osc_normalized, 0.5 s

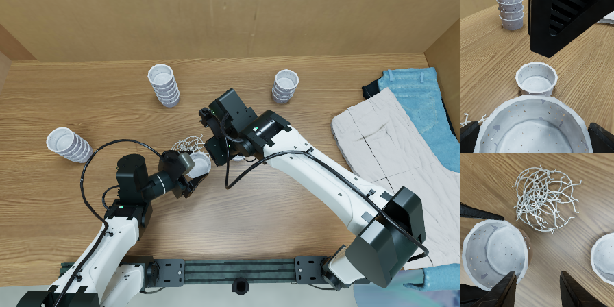R 310 60 174, 17 44 -88, 63 -74 -24, 31. L 279 115 132, 53 -75 -39, -82 -58 -1, 76. Camera 75 32 801, 33 -2 -94, -2 -100 1

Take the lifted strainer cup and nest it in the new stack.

[-0.002, 0.002, 0.003, 0.000, 0.000, 0.000, 0.30, -0.003, -0.012, -0.002, 0.006, 0.004, 0.000, -0.31]
